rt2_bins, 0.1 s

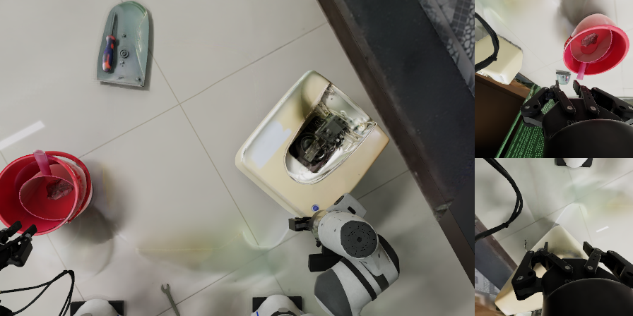R 363 -356 291, -2 0 -100, -5 100 0, 87. L 366 361 400, 54 -35 -76, 20 94 -29, 40. Camera 500 -78 1336, 3 -7 -100, 0 -100 7

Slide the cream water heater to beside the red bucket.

0 129 130 127 128 128 127 5 128 128 128 128 128 128 139
